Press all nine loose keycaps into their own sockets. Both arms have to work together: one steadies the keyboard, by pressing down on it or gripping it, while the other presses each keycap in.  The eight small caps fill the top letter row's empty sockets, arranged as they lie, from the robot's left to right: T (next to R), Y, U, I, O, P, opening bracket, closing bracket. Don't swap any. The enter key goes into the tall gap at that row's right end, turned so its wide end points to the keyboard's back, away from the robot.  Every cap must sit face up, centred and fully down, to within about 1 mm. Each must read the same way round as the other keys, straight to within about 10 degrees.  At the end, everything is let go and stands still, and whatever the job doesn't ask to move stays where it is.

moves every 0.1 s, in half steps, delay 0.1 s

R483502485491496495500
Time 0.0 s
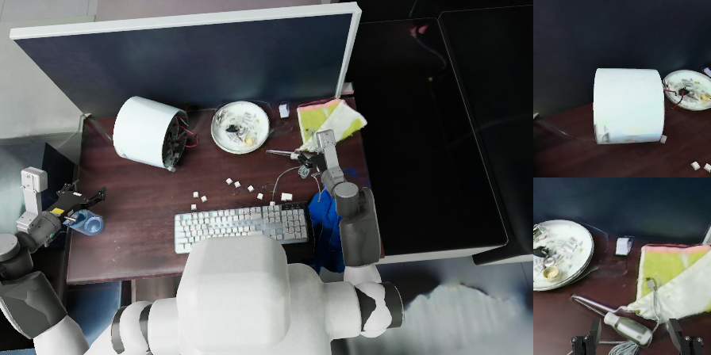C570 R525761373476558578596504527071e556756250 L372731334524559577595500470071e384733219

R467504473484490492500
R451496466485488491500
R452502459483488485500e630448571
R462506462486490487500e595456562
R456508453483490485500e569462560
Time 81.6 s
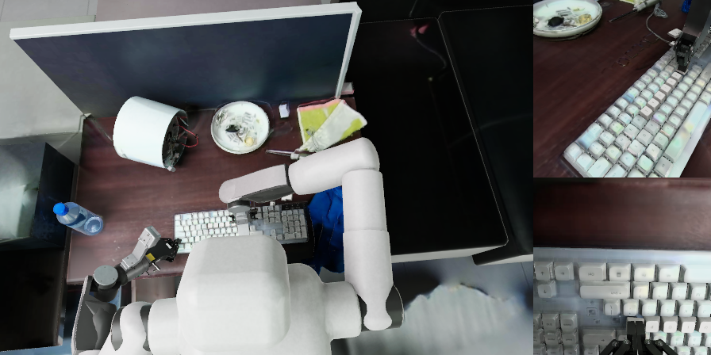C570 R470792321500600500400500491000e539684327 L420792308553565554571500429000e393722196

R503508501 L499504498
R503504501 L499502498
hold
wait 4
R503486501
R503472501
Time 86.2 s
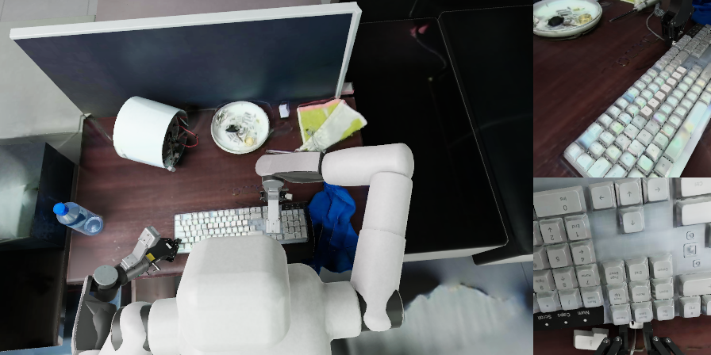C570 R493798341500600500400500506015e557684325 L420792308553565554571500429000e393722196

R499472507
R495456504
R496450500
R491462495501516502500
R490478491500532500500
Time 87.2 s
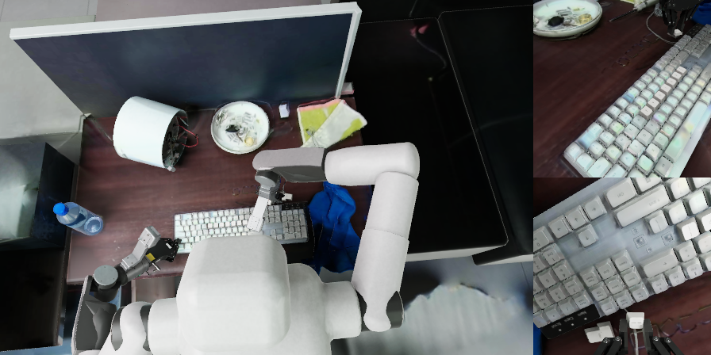C570 R491789339501600501409500542015e559682325 L420792308553565554571500429000e393722196

R474500470498536501500
R473498468499536503500
R473498468499536503500
R473500468498536501500
R472500469498534501500
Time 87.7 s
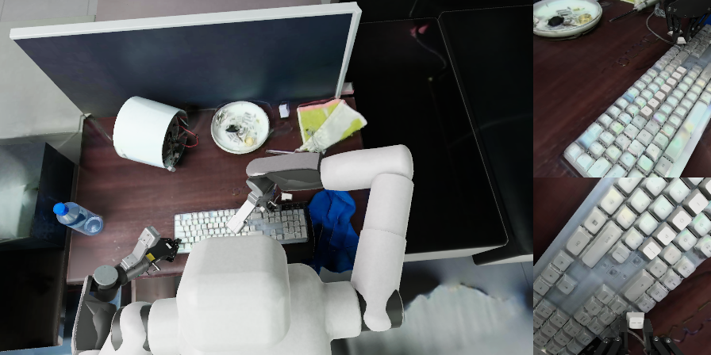C570 R486789333501600501430500572015e558687325 L420792308553565554571500429000e393722196

R473498468499534503500
R473498468499536503500
R476498469498536501500
R478500473498530501500
R483500479499520503500
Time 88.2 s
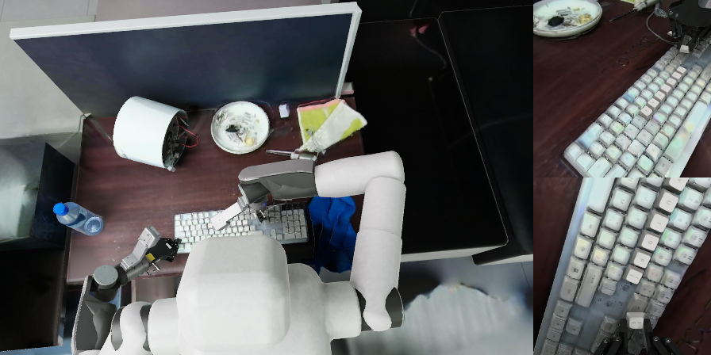C570 R481789327501600501458499591015e556695325 L420792308553565554571500430000e393722196

R485498480499518503500
R486498482498522501500
R486500482496524502500
R492498497504530498500
R493498499504534498500e470454511
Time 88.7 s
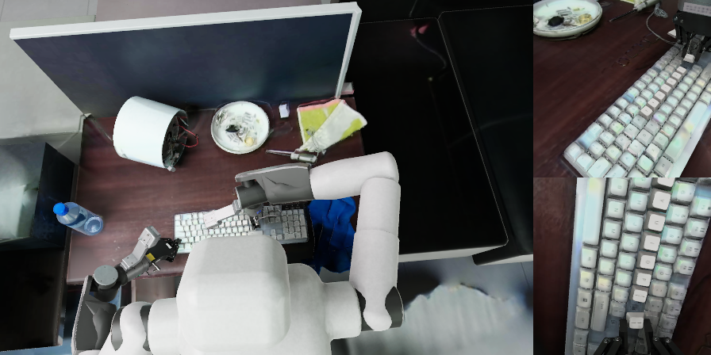C570 R477789322499600498479501598015e553696325 L420792308553565554571500430000e393722196

R496498500504522498500e479470507
R499496507504506498500
hold
hold
hold
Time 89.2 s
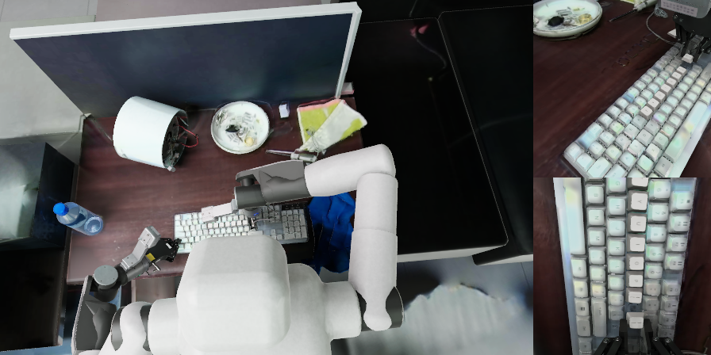C570 R477789323500600500491500600015e550690327 L420792308553565554571500430000e393722196

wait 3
R502506499
R502512499
R501510497
R501506497e480466504
R501504497e476454504
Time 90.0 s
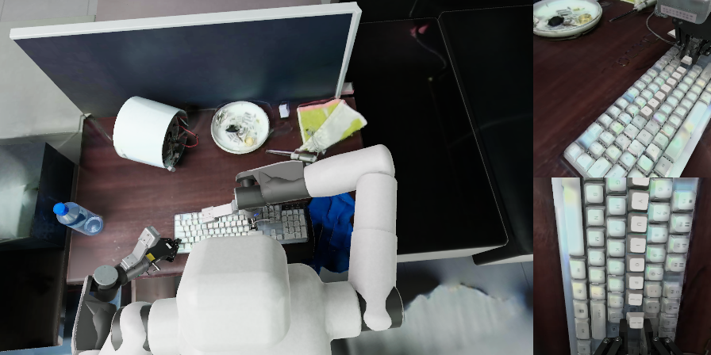C570 R477791322499600499491500600015e549689327 L420792308553565554571500430000e393722196

R505500511504500498514
R502500506502500499510
R500500500499500498506e480468500
Re474460500
R503496507
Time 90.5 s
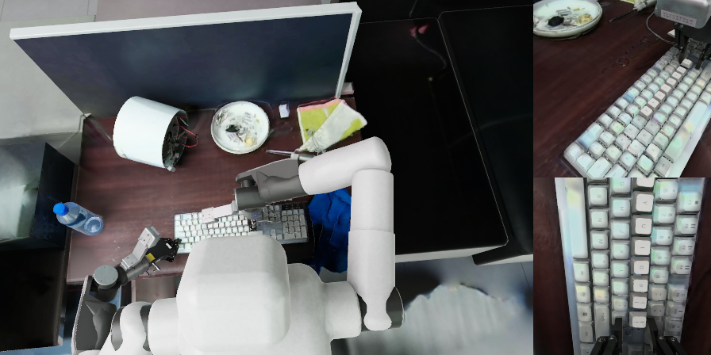C570 R477791322500600499491501600025e545682327 L420792308553565554571500430000e393722196

R502494504
R497496499500500500475e484472498 L499504498
R492496497500500500475e475470497 L498504496
R493496503502500499486 L498506496
R494498502 L498506496
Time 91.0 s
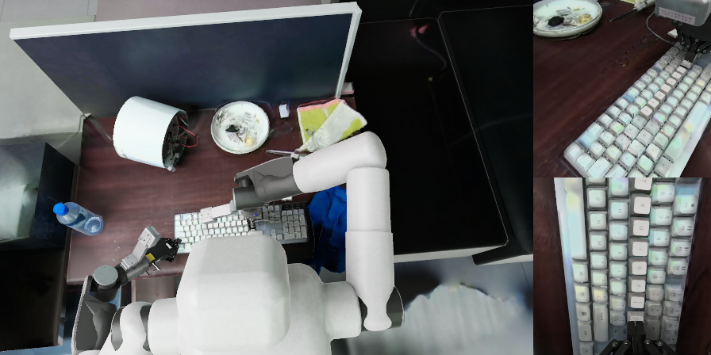C570 R476790322500600500491500600000e540676327 L420792308553565554571500429000e393722196

R498504501 L498506496
R500508500e488494498 L498506496
R501510497e488494498 L498506496
R503506501 L498506496
R500508500 L498506496
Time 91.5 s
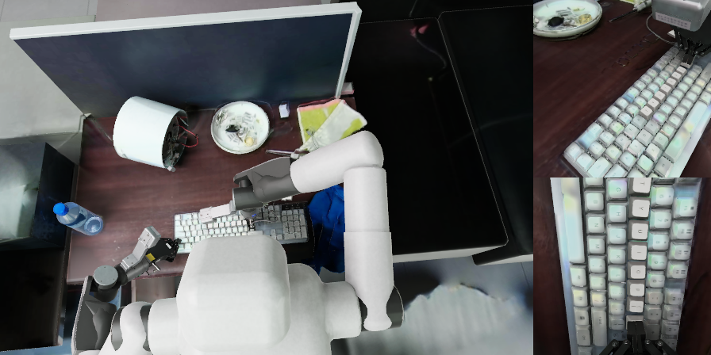C570 R476791322500600500491500600000e538675327 L420792308553565554571500429000e393721196

R500510500 L498506496
R499510498 L498506496
R501508497 L498506496
R501506497 L499504498
L500502500
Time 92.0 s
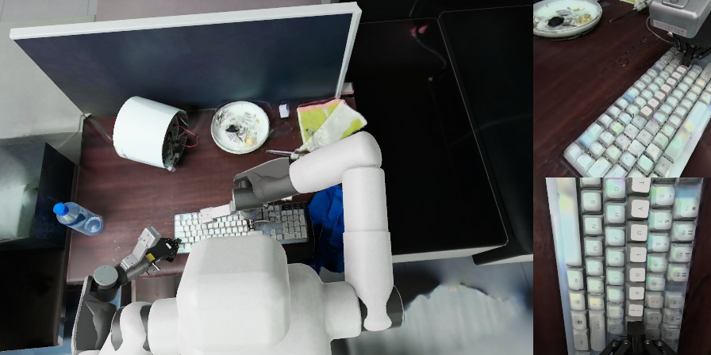C570 R476793322500600500491500600000e538676327 L420792308553565554571500429000e393721196

hold
hold
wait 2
R500486500
R500472500
R507472506500482500540
